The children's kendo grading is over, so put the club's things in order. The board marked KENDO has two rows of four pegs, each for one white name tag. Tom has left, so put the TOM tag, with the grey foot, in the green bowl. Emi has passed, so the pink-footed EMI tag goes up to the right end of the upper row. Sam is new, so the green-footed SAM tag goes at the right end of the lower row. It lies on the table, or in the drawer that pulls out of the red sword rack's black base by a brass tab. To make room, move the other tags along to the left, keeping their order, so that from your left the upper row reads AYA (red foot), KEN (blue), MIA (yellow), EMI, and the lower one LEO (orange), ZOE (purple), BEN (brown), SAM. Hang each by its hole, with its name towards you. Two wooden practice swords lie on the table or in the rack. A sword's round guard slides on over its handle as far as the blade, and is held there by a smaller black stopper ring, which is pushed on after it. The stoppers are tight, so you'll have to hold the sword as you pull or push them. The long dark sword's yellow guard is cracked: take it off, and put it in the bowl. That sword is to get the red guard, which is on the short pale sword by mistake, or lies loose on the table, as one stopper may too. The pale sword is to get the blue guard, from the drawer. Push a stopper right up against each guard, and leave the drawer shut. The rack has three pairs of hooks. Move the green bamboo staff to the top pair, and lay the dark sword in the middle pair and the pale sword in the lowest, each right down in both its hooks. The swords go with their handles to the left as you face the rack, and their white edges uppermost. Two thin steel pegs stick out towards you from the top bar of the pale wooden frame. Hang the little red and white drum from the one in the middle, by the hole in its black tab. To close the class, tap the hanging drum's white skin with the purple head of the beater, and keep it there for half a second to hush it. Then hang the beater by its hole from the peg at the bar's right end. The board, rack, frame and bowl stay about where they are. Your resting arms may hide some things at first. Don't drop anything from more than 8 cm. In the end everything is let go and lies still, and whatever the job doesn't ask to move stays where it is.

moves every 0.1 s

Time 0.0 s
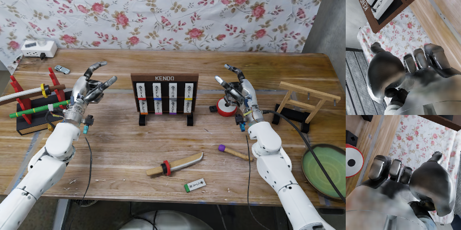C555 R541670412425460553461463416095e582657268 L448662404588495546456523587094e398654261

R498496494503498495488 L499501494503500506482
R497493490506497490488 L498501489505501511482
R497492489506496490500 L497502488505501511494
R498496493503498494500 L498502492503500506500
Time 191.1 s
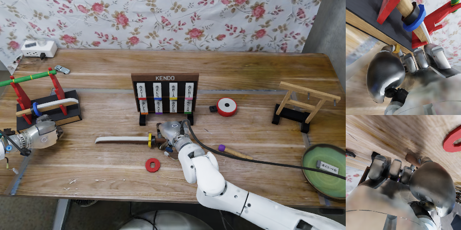C555 R487713369447583517496517402015e583654273 L383714383472550582595500532012e379636257

R500501499500500500489
R500501500500500500489
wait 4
R500489500 L500500500500500500520
R500477500 L500500500500500500520
R500464501503498498490 L500500500500500500514
R500457503505496496490
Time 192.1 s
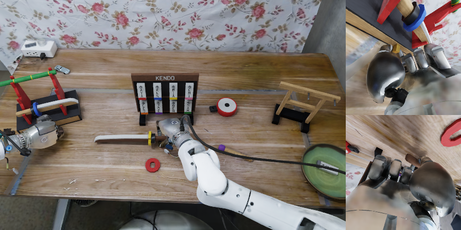C555 R488705368449585516498518402015e585652275 L383714383472550582595500532026e378635256

R500469503504496497490
R501471503506493494490 L503493489
R503470502508490489490 L507486478
R503464503510489487490 L514485473500502500500e482477473
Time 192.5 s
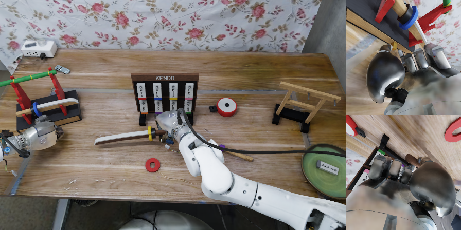C555 R489695368458589518511525404015e590647280 L385709379472549583595498533026e376632252

R503464504510488487490 L518488473500504501500e485477477
R503466502509488487490 L525492479501506501500
R504465503510488487490 L531493486502507500500
R503464503510488488490 L534492490502507499500
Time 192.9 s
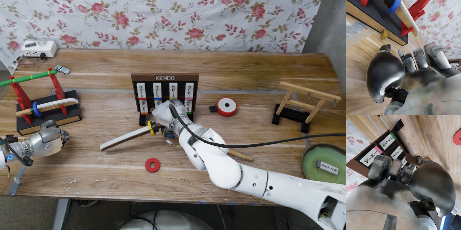C555 R490684369469592523529532410015e594639285 L394705373478548585596498526026e372627246

R504465503510488487490 L534490492503507499500
R504466503510489487490 L534490493503507499500
R504467503510489487490 L534491493503507499500
R504469503510488487490 L534491493503507499500
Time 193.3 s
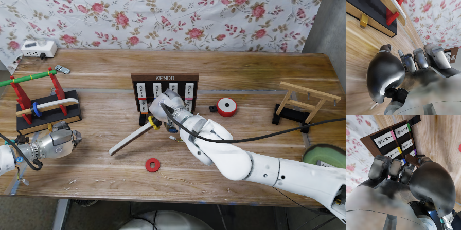C555 R492673369482594531549535420015e599631289 L407701371486544589598496517026e372626244

R504470503510488487490 L535491493503507499500
R505471503510489487490 L535491492503507499500e503506495
R504471502510489487490 L535491492503507499500e503507496
R504472502510488487490 L536490493503507499500
